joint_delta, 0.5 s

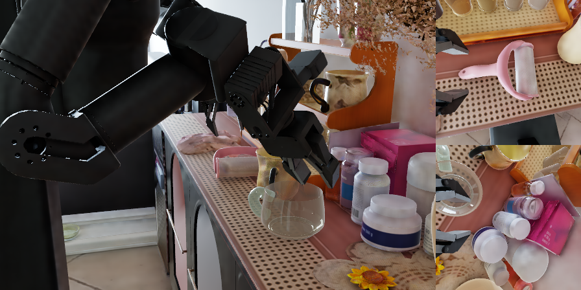R joints 31 -15 7 -153 51 73 61, 296 -240 110, 57 20 -80, 52 -84 16, 47. L joints 145 106 100 -157 -12 70 -41, 249 199 84, 22 -18 -96, -96 12 -24, 57. Camera 1 -900 363, 19 94 -27, 98 -20 -1

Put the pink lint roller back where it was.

R500500500500500500500499 L473518449504438487470499
